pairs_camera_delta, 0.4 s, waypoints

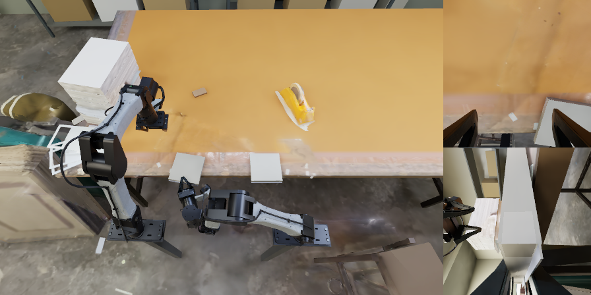R -158 140 1005, -30 -82 48, 3 50 87, 14. L -270 -78 989, 1 38 93, 100 0 -1, 75. Camera 950, -1 -49 -87

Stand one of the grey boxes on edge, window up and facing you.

R: position x=+50 y=-105 z=-88 rotation rx=-16.8 ry=+8.7 rz=-14.2 grip=-3 | L: position x=+0 y=+0 z=+0
